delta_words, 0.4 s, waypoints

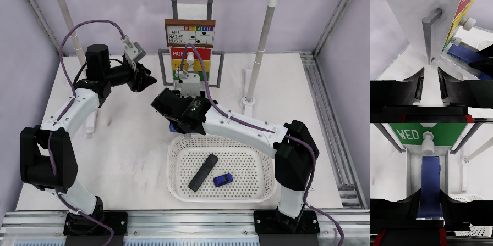R 2 758 496, 10 59 80, 100 -5 -8, 52. L -130 710 609, 81 28 52, 53 3 -85, 36. Camera 944, -2 86 51, 100 2 0

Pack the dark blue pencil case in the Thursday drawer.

R left 8 down 6 away 1 tipaway 4 tipleft 2 close 41 L right 0 tipaway 0 open 1
